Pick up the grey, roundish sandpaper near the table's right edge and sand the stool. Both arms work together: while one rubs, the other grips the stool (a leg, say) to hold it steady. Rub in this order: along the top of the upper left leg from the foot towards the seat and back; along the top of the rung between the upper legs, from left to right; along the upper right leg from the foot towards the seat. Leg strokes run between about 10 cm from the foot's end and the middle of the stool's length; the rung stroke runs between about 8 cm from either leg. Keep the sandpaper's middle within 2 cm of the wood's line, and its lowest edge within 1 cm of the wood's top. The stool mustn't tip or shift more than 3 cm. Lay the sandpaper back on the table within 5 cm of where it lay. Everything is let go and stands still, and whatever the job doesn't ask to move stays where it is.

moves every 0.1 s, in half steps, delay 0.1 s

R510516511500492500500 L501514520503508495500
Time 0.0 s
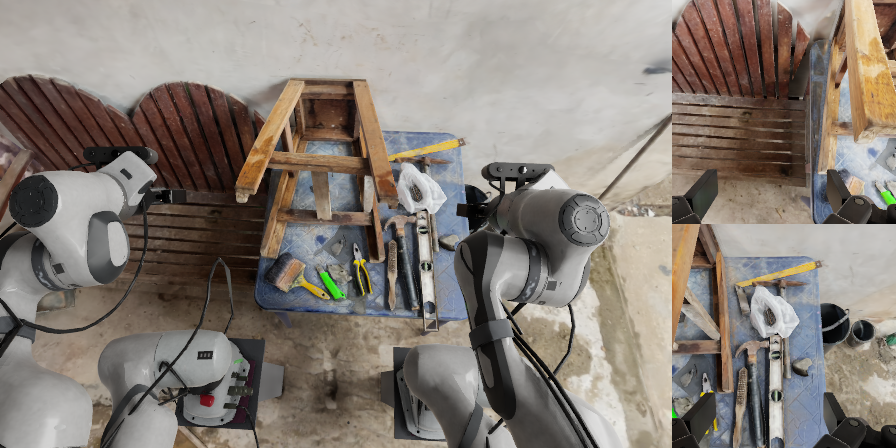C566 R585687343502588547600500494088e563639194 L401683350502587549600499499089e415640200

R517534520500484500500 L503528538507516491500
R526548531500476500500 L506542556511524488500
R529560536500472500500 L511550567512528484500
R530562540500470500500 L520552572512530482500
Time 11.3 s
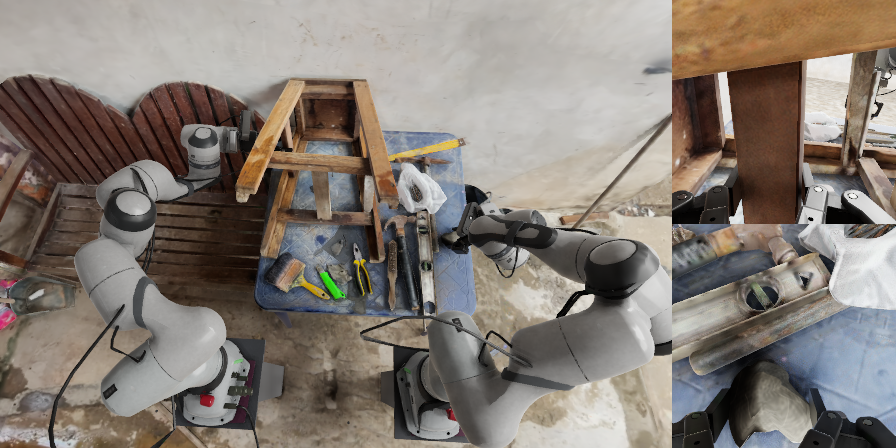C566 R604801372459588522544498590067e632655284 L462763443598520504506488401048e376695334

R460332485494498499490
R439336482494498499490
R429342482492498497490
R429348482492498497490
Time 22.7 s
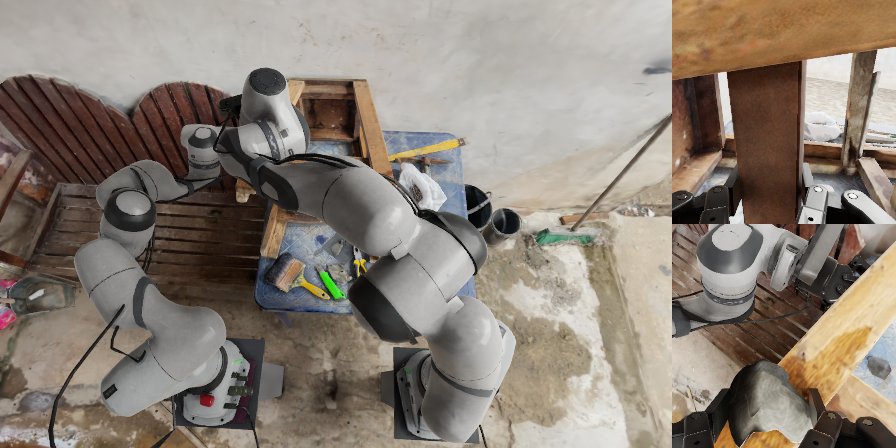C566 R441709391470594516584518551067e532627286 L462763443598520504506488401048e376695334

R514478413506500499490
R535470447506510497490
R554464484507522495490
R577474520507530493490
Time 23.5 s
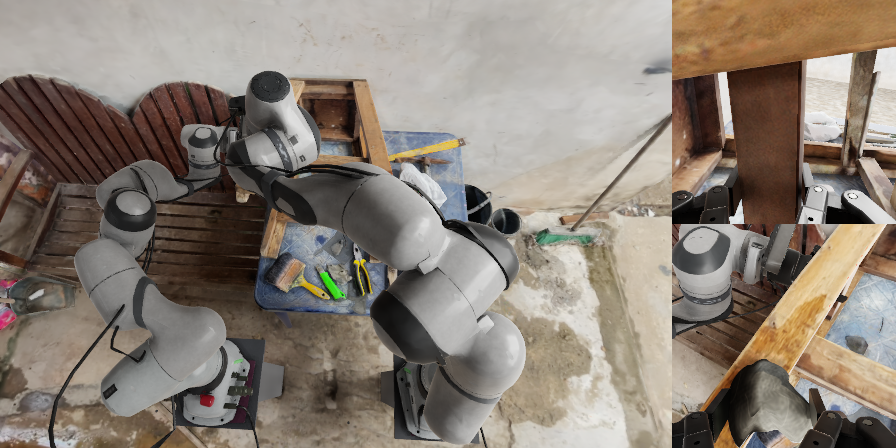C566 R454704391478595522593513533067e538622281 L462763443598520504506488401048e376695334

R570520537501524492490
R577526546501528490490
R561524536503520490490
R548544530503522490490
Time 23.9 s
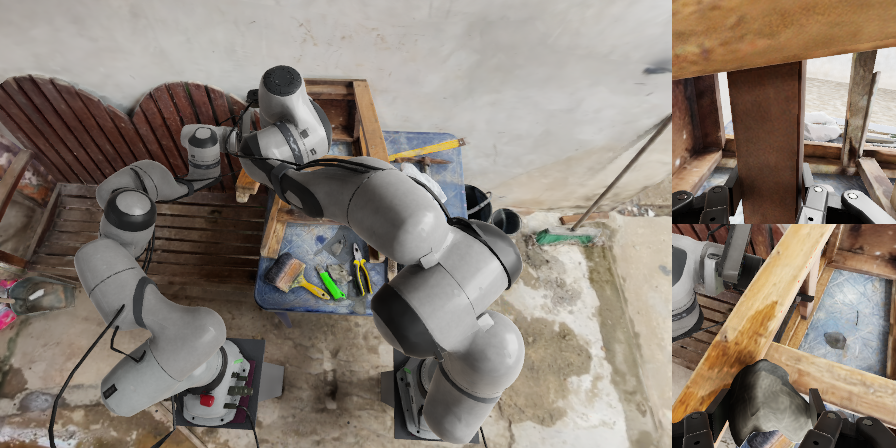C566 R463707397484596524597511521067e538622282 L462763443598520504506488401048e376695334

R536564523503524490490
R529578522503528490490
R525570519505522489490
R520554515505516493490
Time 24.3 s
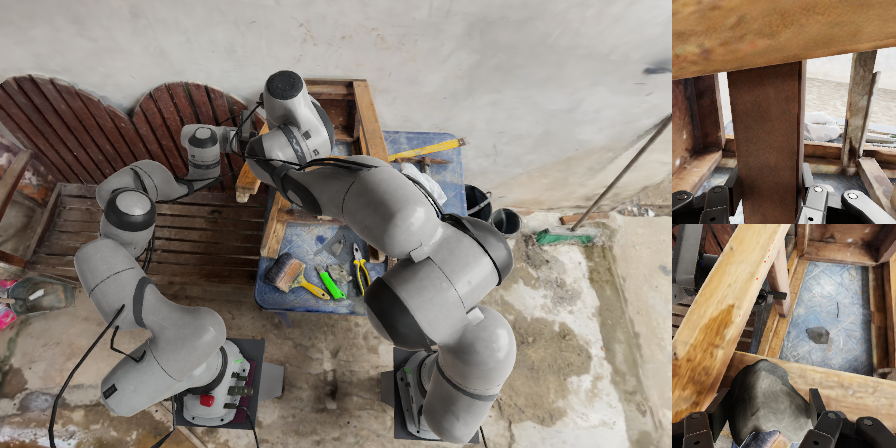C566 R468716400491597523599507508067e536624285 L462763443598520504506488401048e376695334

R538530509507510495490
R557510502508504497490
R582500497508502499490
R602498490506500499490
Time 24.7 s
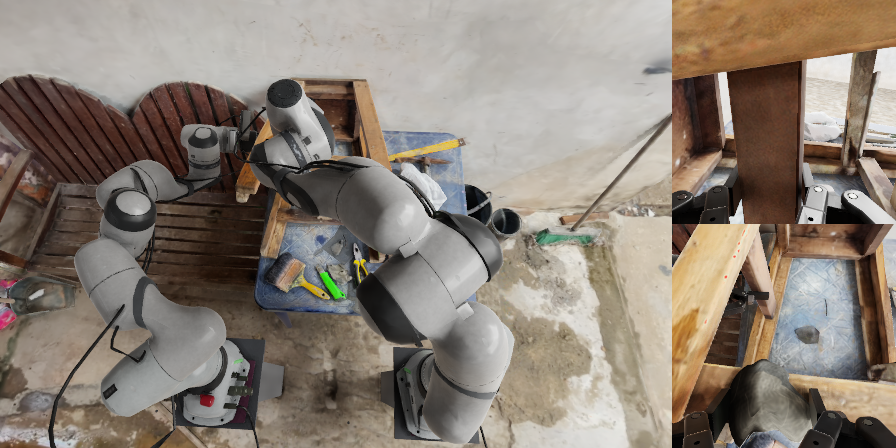C566 R472720402495597525600505503067e536625286 L462763443598520504506488401048e376695334

R610496481
R592494477504494501490
R589494474504492501490
R591494471506492501490
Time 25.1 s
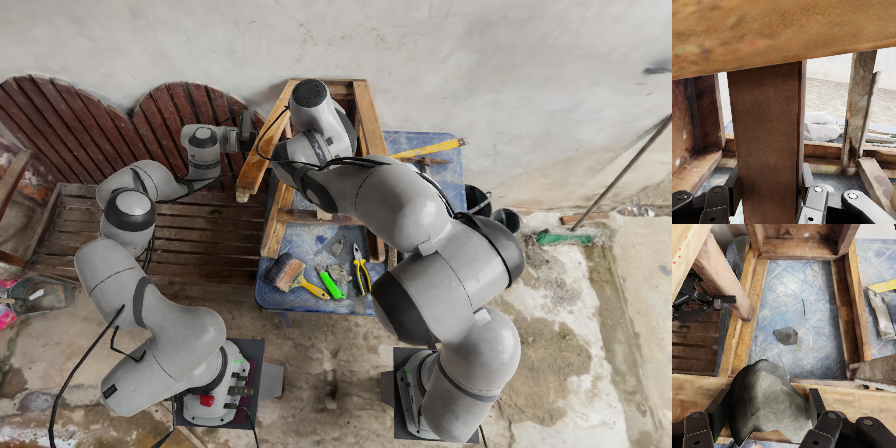C566 R486721402496597524600505500067e541622284 L462763443598520504506488401048e376695334

R599496472506492501490
R583496474506492501490
R585494474504490501490
R587494474504490501490
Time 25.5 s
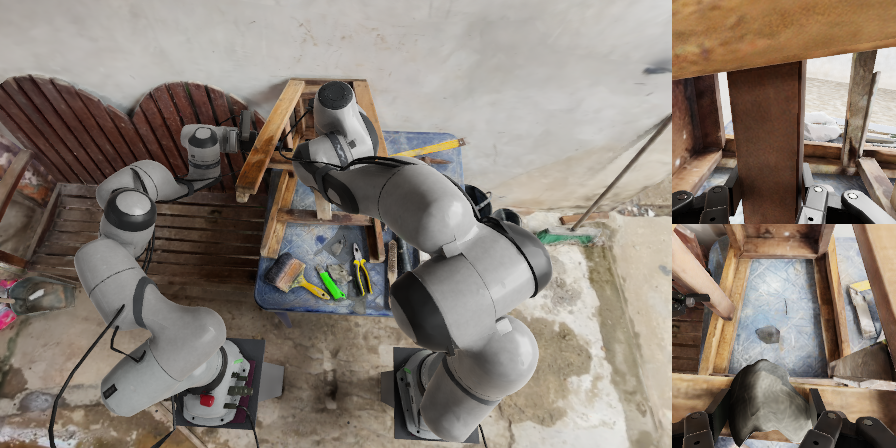C566 R499721401496597525600504500067e547619281 L462763443598520504506488401048e376695334

R595496475506490501490
R582496477506492501490
R555456476506492501490
R529414478506490501490
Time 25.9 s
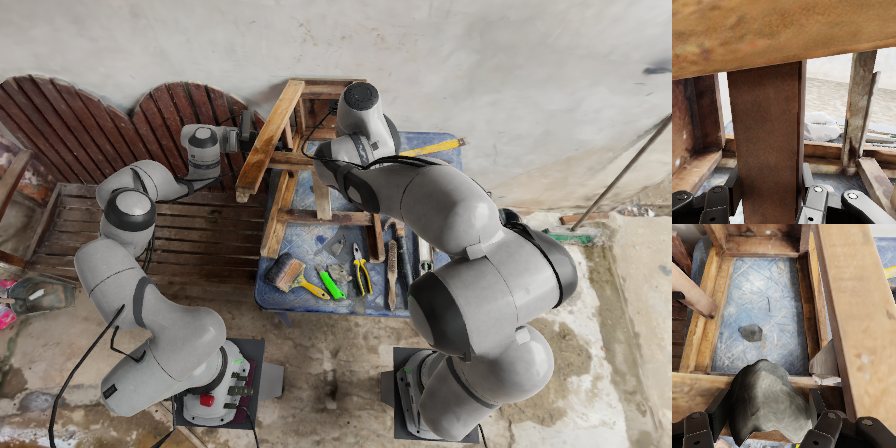C566 R511721400496597524600504500067e553616278 L462763443598520504506488401048e376695334

R531406461506490501490
R548416441504492501490
R563436427502494500490
R573462413500492500490
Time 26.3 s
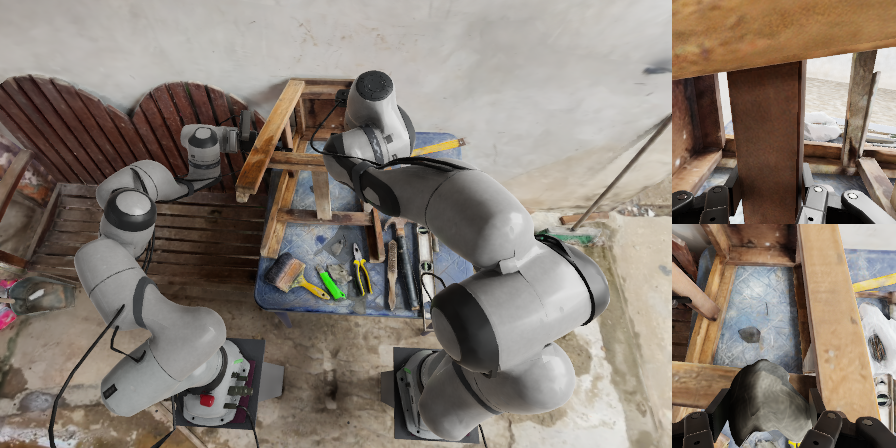C566 R516708398495596527600505503067e561614272 L462763443598520504506488401048e376695334

R573478403500488500490
R573488399500486502490
R555494414500486502490
R555504414500486502490
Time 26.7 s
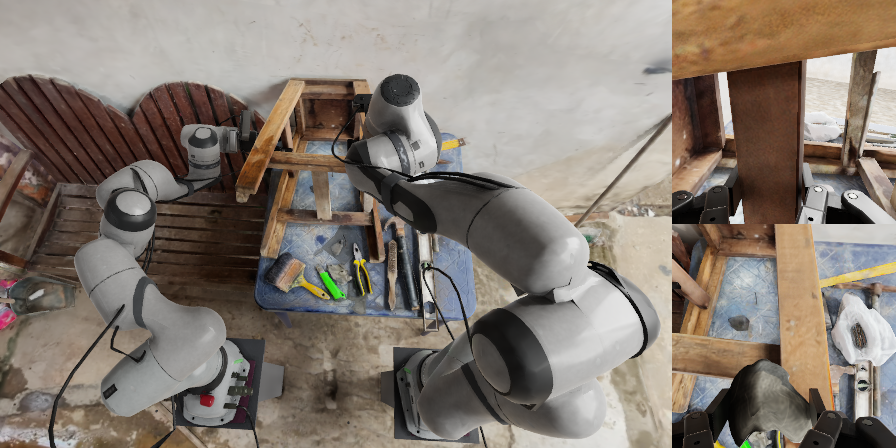C566 R526705388494597525600505504067e571612263 L462763443598520504506488401048e376695334

R557512413502488502490
R552516422502490500490
R534522441502490500490
R517524461504490501490
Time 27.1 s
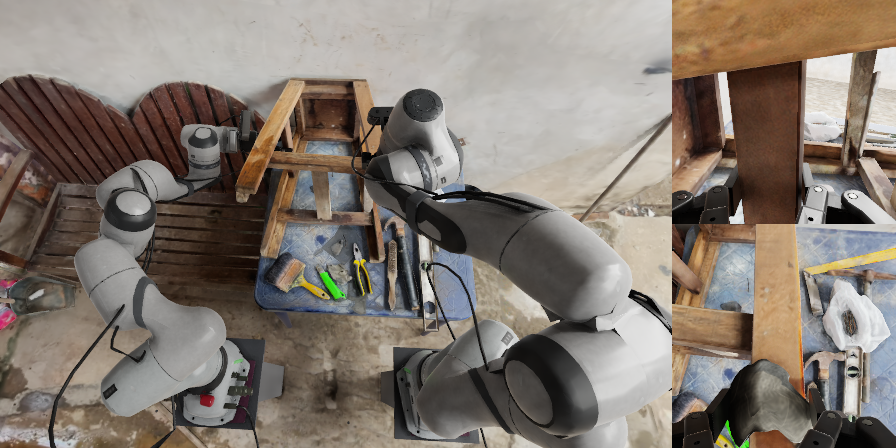C566 R533707380494597524600505505067e578612257 L462763443598520504506488401048e376695334

R502524498504490499490
R496524531506492499490
R491526564506492499490
R488530588506492499490
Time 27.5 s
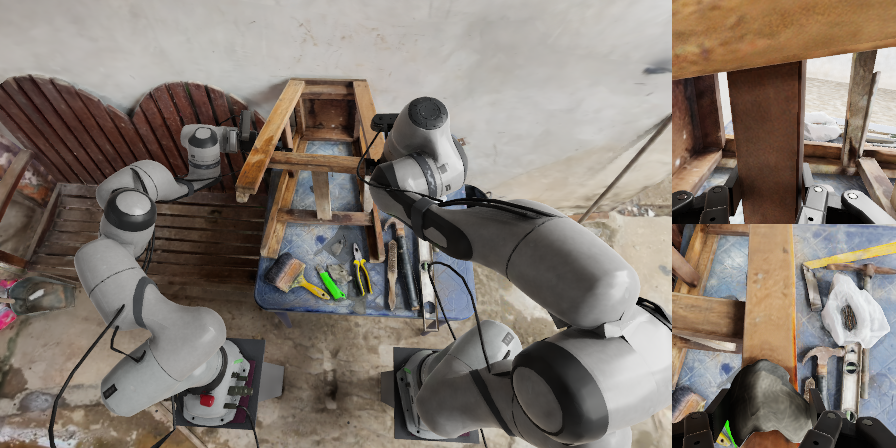C566 R534709380493597524600505506067e578613257 L462763443598520504506488401048e376695334

R484532603504492499490
R484528589504494499490
R483526593504494499490
R483526597504494499490
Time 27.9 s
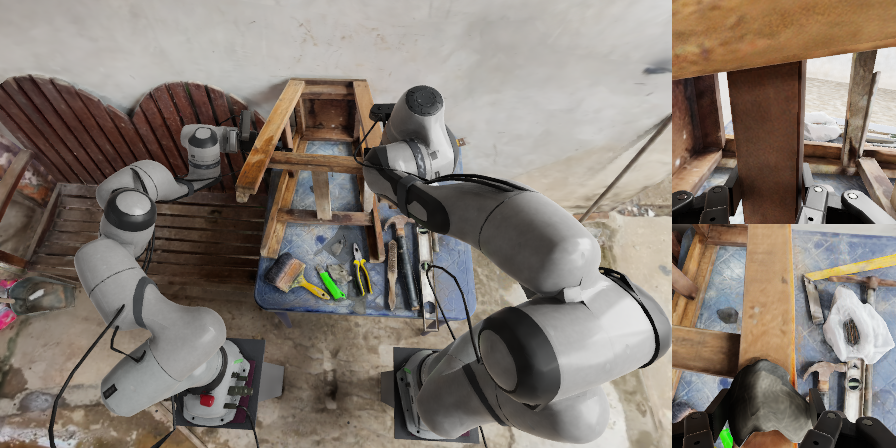C566 R533713392493597524600506506067e570613267 L462763443598520504506488401048e376695334

R482524605504494499490
R486520591506494497490
R489522594505494495490
R489524596506494497490
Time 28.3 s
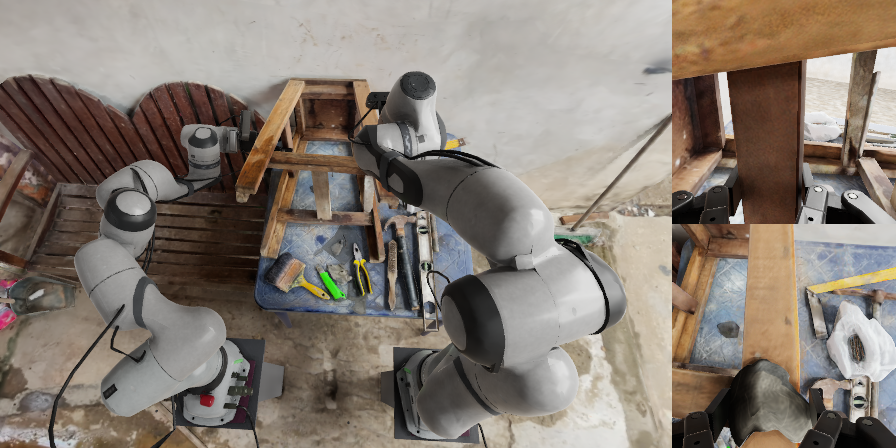C566 R531716403492597524600506507067e560615277 L462763443598520504506488401048e376695334

R490524602506494497490
R496520589506494497490
R497520581503494495490
R496516571502494498490
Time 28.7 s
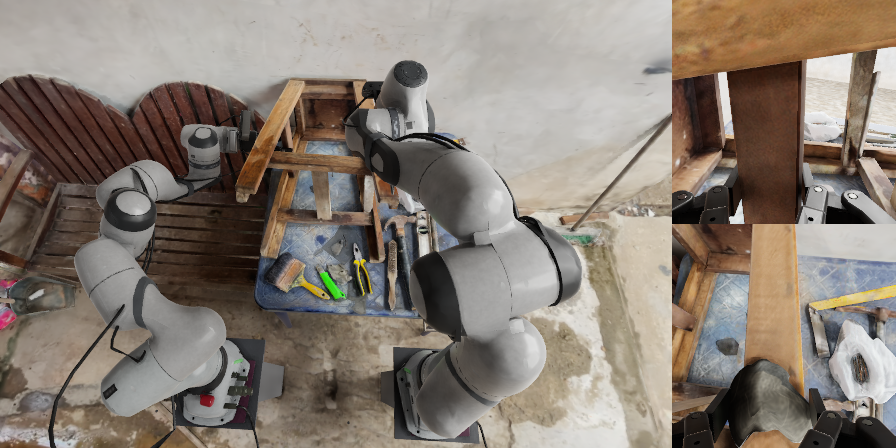C566 R530719415492597525600506507067e552619286 L462763443598520504506488401048e376695334

R496512561502494498490
R497510551502494498490
R498508543502494498490
R496506533500494498490
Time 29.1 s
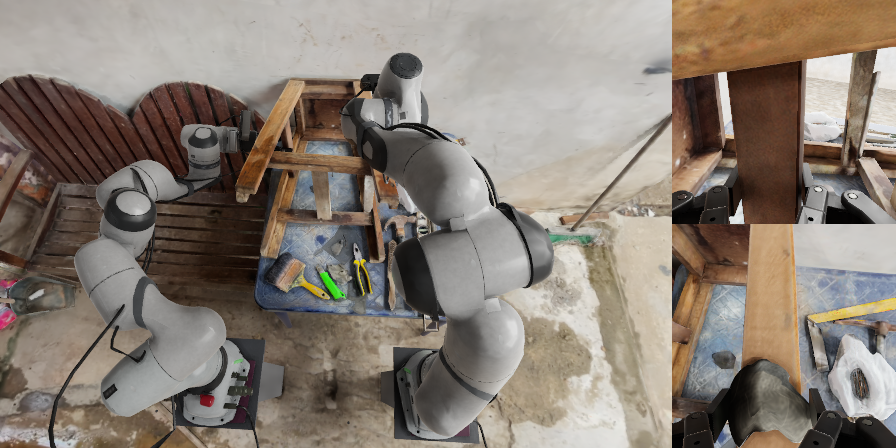C566 R529721423493596526600505507067e548623292 L462763443598520504506488401048e376695334

R496504529500494500490
R497504525500494500490
R497504525502494500490
R499504522502494500490
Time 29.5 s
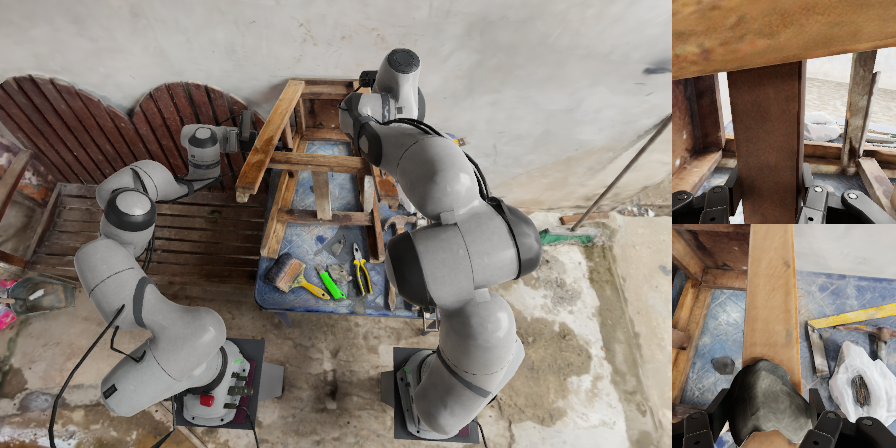C566 R529722426493596525600505507067e546626295 L462763443598520504506488401048e376695334

R498502518500494500490
R498500512
R499498508
R499498504502494500490
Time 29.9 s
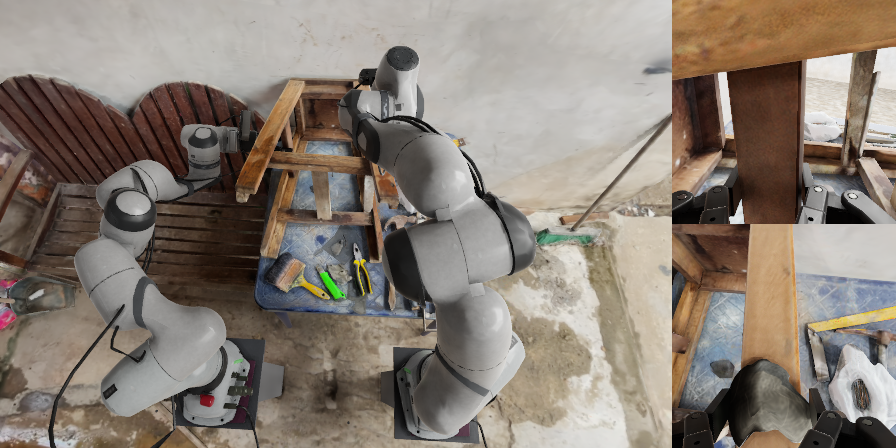C566 R529722428493597525600505507067e546627297 L462763443598520504506488401048e376695334

R498498502502494500490
hold
hold
hold
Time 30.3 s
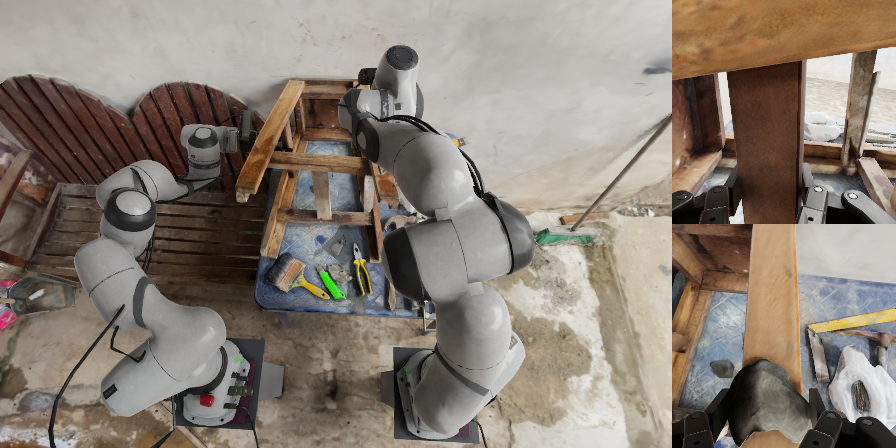C566 R528722429493597525599505509067e546627297 L462763443598520504506488401048e376695334

hold
hold
hold
hold
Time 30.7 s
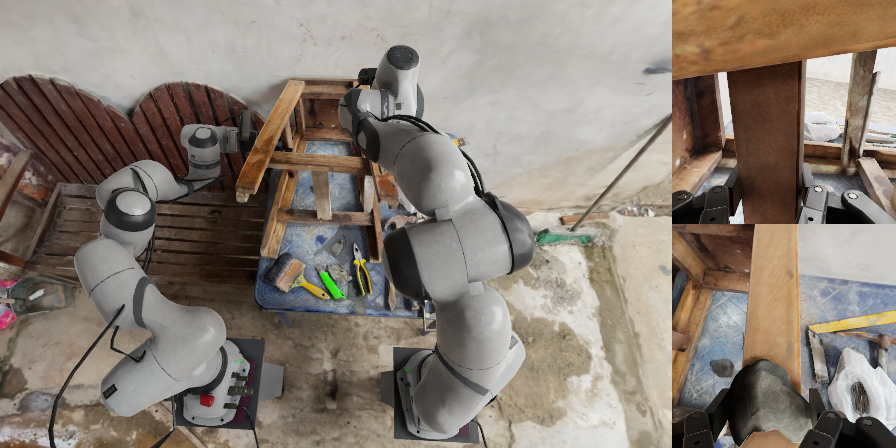C566 R529722429493596525599505510067e546627297 L462763443598520504506488401048e376695334

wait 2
R509472489
R517446477
R521438473
R539440448500496500490 L502502500498500500540
R554452424498492498490 L502502500498500500540
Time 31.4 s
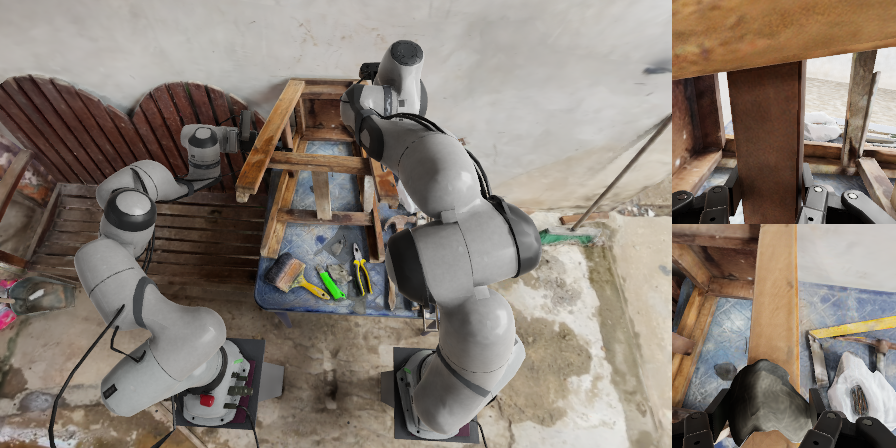C566 R530715429491596528599506510067e549624294 L462763443598520504506488401048e377695334

R566464404496488499490 L504502499498500500540
R554478412496490499490 L498498500498500500533e509490505
R554484408496488499490 L490494501498500498524e505490503
R555488404498486498490 L484492502498500498515
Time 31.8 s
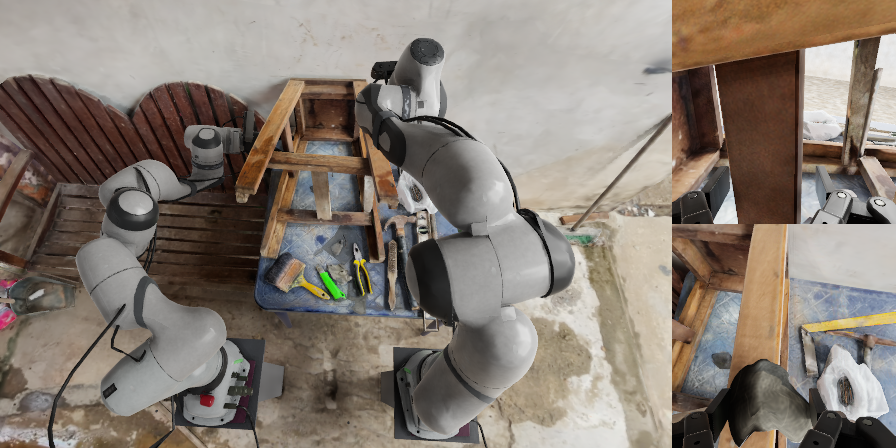C566 R537710421490596528599506515067e555619286 L464765442598521504507489401082e377695334

R561490399500486498490 L484490502498500500507
R553492414500488500490 L490488499
R554492412502488500490 L494490497
R556492411502486500490 L497494496
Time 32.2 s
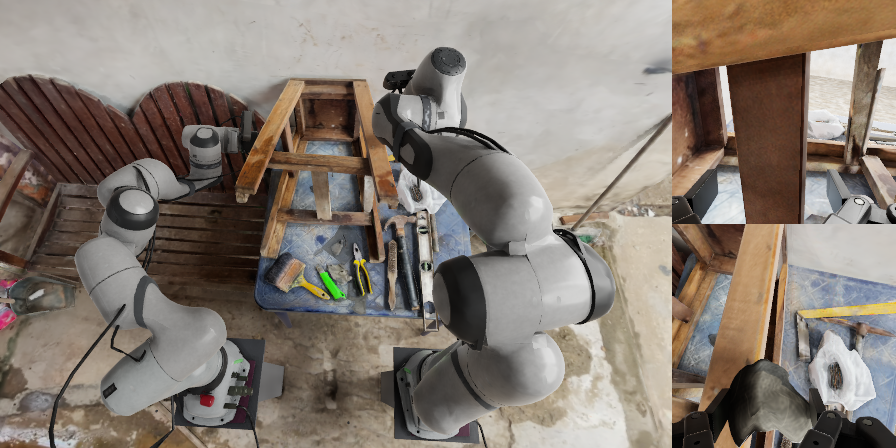C566 R545708410488596526598506520067e563615277 L462764443598521505507489401089e377693334

R564494404502486500490 L499498496
R552496420502488500490
R556506420504488501490 L488500498
R558516421504486501490 L476496499
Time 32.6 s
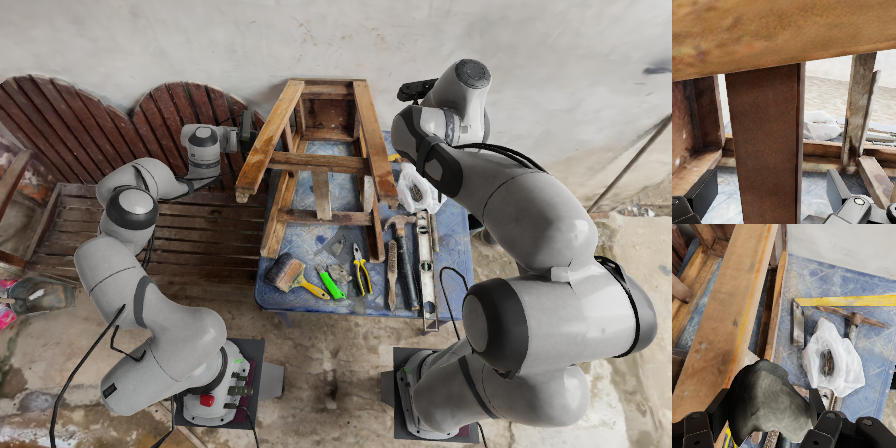C566 R552707401486595526596507526067e570613268 L462763442598521504506488401089e377693334

R567528416504484501490 L462492499
R555524430504488499490 L464492499
R555534434504486499490 L459490498
R554542438504482501490 L459490498
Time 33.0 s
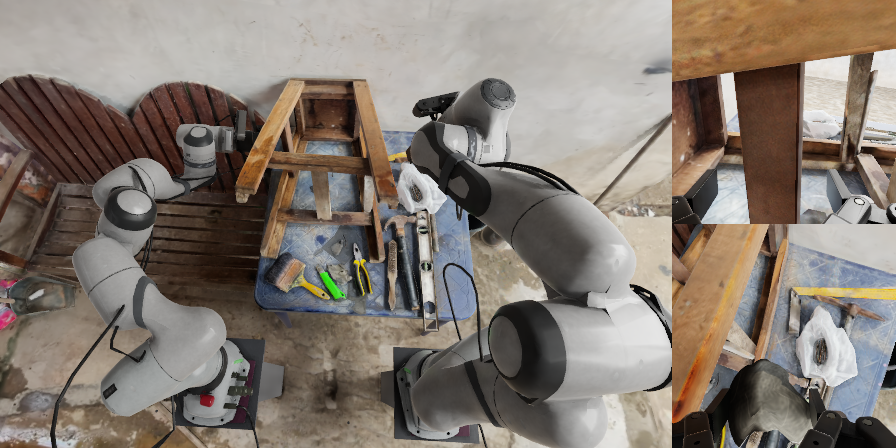C566 R561710392484595527594507532067e576613261 L457762443598521504507488401089e376693333

R560554437504480501490 L455490496
R547546449504484501490 L465492497
R544552454504480501490 L463492497
R543558458506474503490 L461492495
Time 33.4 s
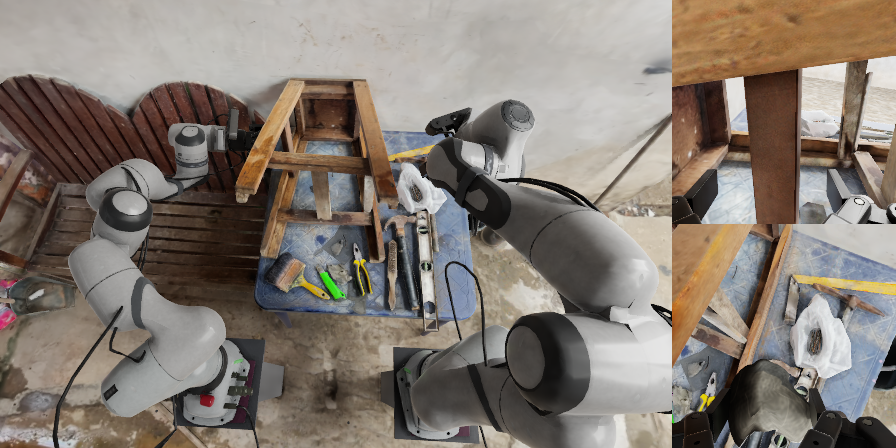C566 R569717386482595526591506541067e581613257 L451761443598520504507488401089e374692332

R547568459507468505490 L457492496
R532552469507476505490 L465496495
R529558474507476505490 L463496495
R525564478507474505490 L463496495
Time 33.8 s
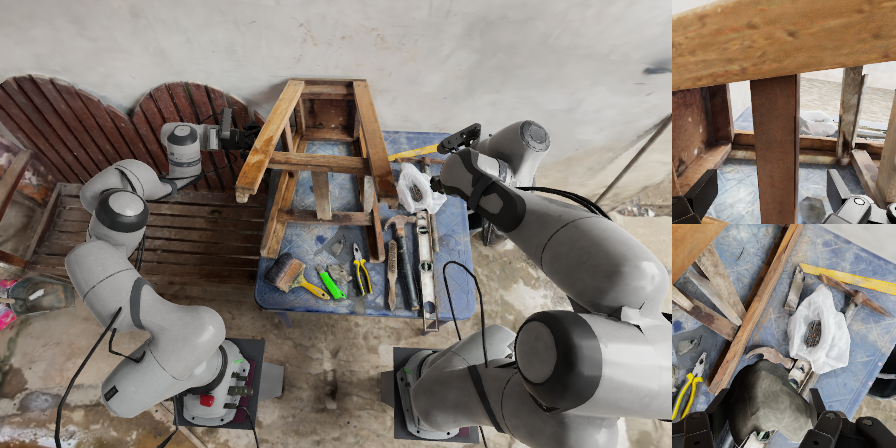C566 R577725381478594526585505553067e583613257 L446759442598520504507489401089e372692331

R531576478507470505490 L459496494
R530568484505478503490 L463498495
R535574487504478501490 L475500495
R537578491504478499490 L487504496
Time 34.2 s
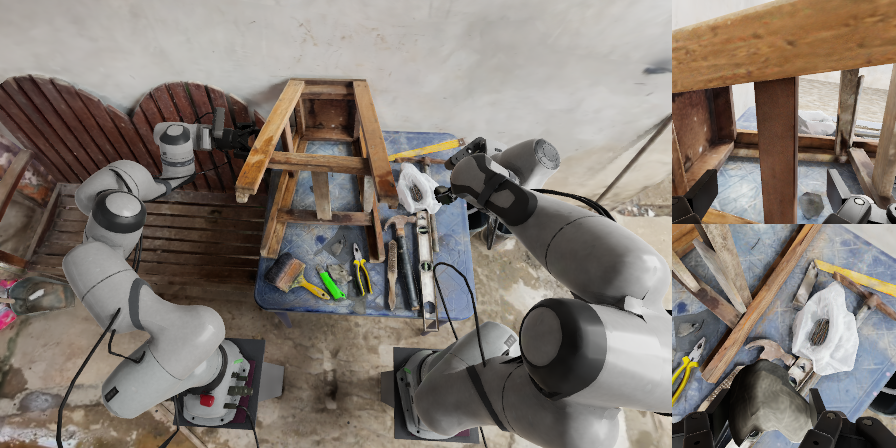C566 R581734377470592526577507564067e584614261 L441758442598519505507489401089e371691331

R541588492506474499490 L495506495
R540576497503480495490 L497506494
R544572498501480492490 L497506494
R535548505501484490490 L497508494
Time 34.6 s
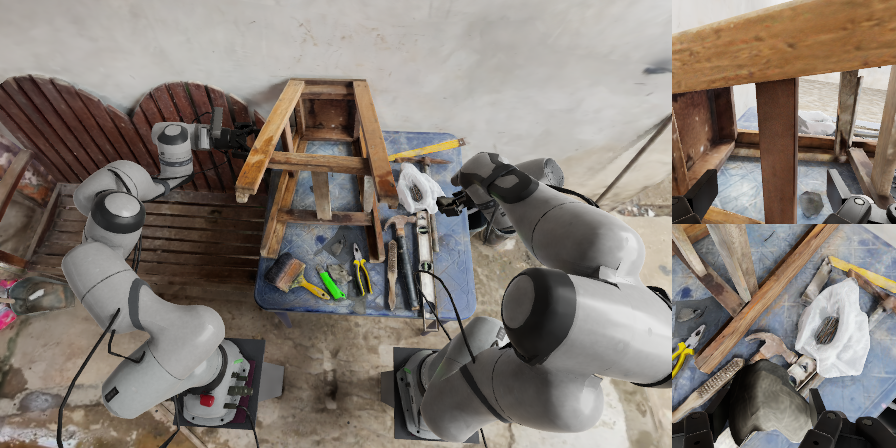C566 R584746375463589526569508572067e577615271 L440758442598520505507488401089e371691331

R544556508500482488490 L497506496
R549568507500478488490 Le505496503
R545562504499480492490 Le505496503
R550572499497478494490
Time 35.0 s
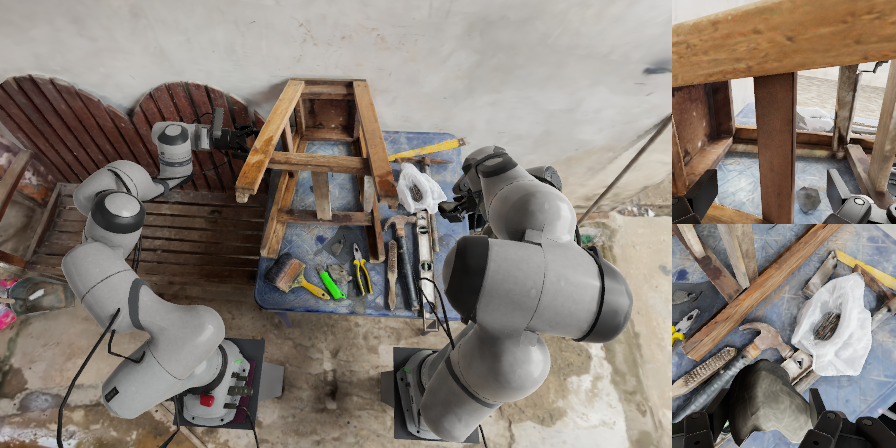C566 R589754375464590525563504578067e563618284 L440759442598521504506487401089e371691331

R550578499500478498490
R551584501502476500490 L502496502
R543570502500480500490 L503496504
R542572500500478500490 L505498503
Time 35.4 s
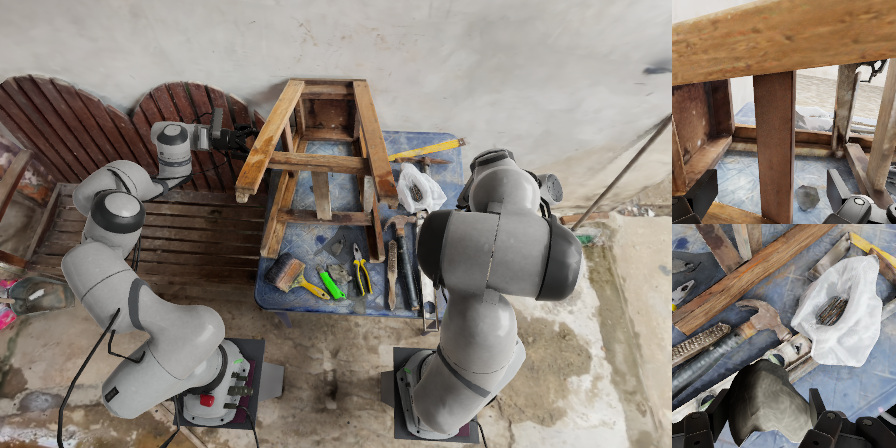C566 R595765373462590522554503584067e558625297 L439759441598521504506487401089e371691331

R539574505502476502490 L504500501
R541582504504474501490 L504500501
R537568503502480502490
R535574501502480502490
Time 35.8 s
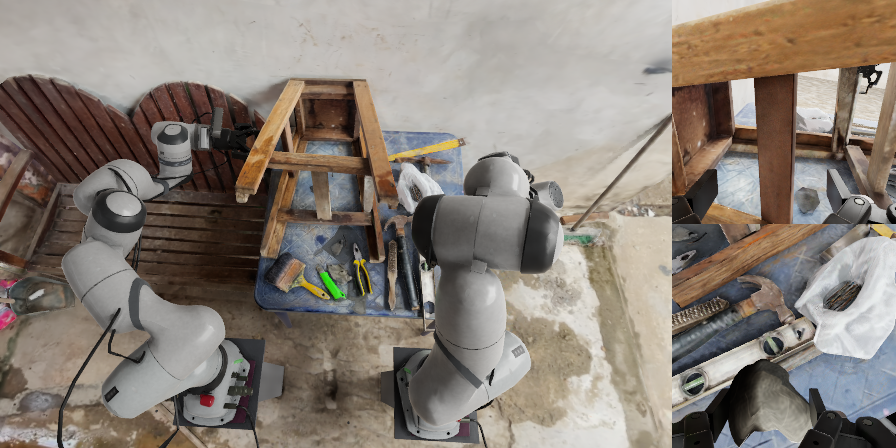C566 R600776372460590519545501590067e559633308 L440759442598521504507487401089e371691331

R529578502503478504490
R527588502505476503490
R522574501503480504490
R518578500500488502490
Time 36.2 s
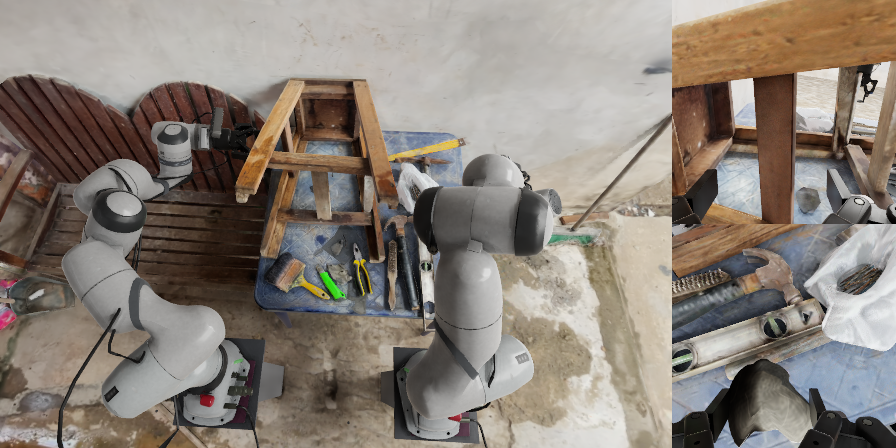C566 R604788371458589516535500594067e562641317 L440759442598521504506488401089e371691331

R512576500500494502490e532554542
R508574501e531550536
R510568501
R514552502
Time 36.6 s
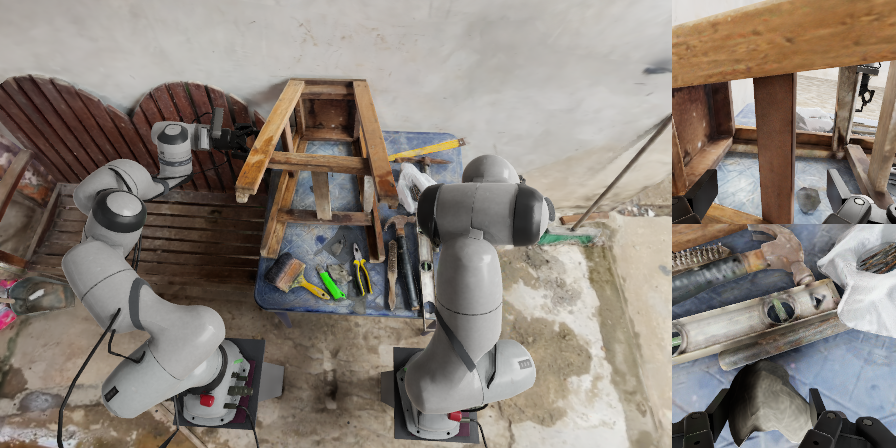C566 R604799369455588514532501595067e566648322 L440759442598521504506488401089e371691331

R515542504
R511534505
R509530505e519516509
R508526503e523512507
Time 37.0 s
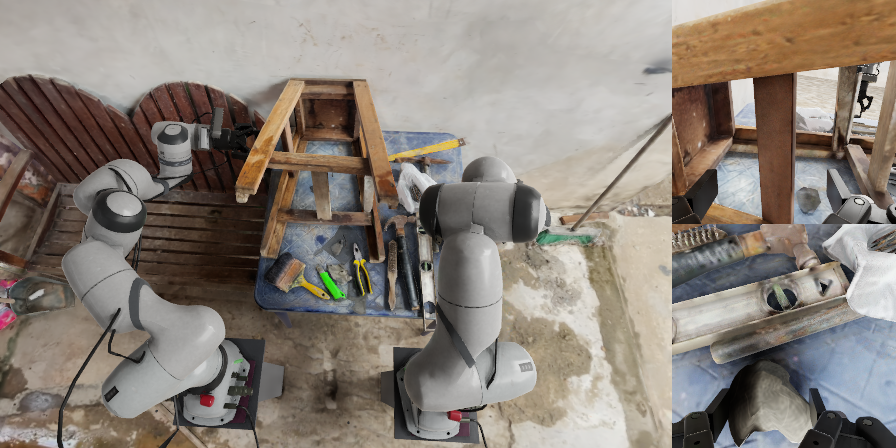C566 R604804369455588514532501595067e568652325 L440759442598521504506488401089e371691331

R508524503
R510518503
R510518501
R510520501
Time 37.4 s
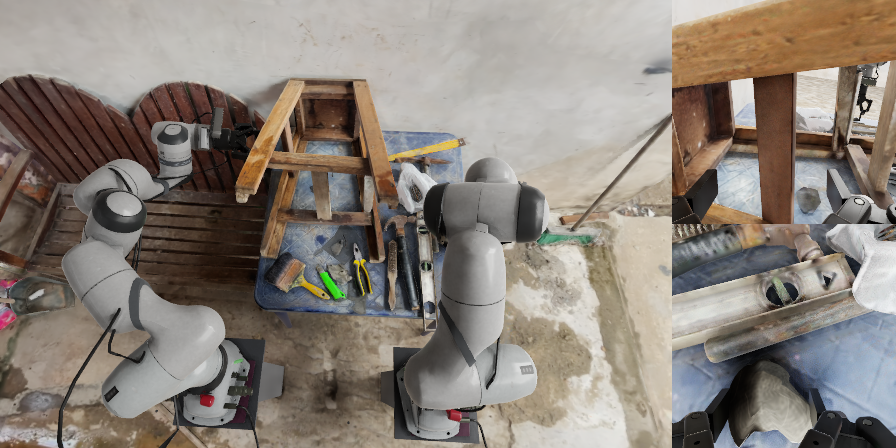C566 R604807369455588515532501595067e570654326 L440759442598521504506488401089e371691331

R508516501
R510512503e514506502
R510508503e514502500
R510504503
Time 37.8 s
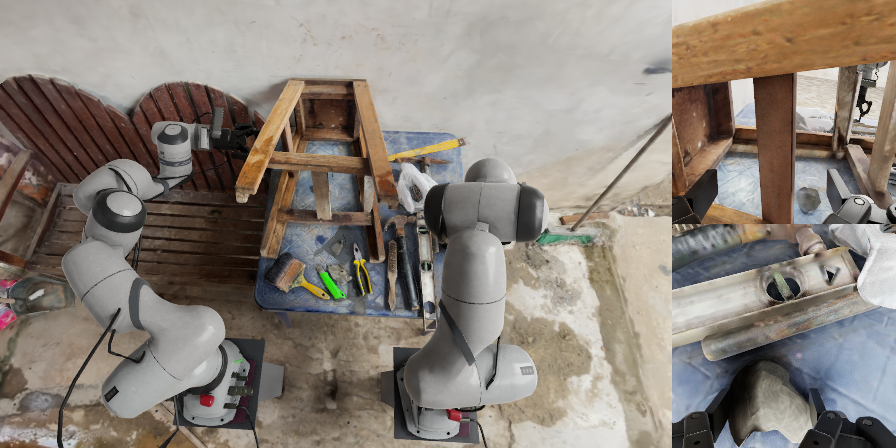C566 R603809369455588515533501595067e571655326 L440759442598521504506488401089e371691331

R510500501
R510498501
R508498501
R504498499
